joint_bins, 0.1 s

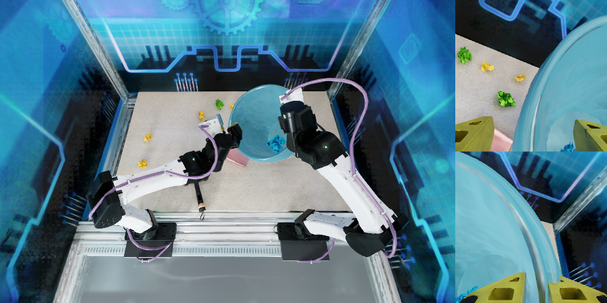R joints 36 66 83 -49 47 -4, 305 -230 405, 90 -23 -36, -6 -90 44, 8. L joints -60 83 64 0 -43 -48, 310 -9 301, 93 -26 -25, -9 -84 53, 50. Camera -171 -9 967, 50 1 -87, 0 -100 -1

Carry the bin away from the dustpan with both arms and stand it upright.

128 128 128 128 128 128 0 129 129 128 130 129 128 136
